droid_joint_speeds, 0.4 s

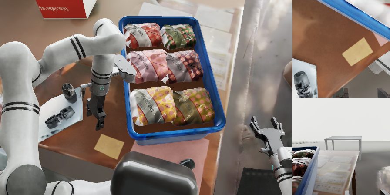R joints -10 122 -55 -103 -103 -61 119, 420 -329 178, 93 25 -28, 25 -97 -3, 64. L joints -75 -71 133 68 77 112 -185, 265 223 182, -37 12 -92, -64 -75 16, 62. Camera 1 -2 952, 45 9 -89, 27 -96 3

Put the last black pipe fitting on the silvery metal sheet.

[0.00, 0.00, 0.00, 0.00, 0.00, 0.00, 0.00, 0.00, -0.67, -0.43, -0.07, 0.13, -0.23, 0.02, -0.80, 0.04]
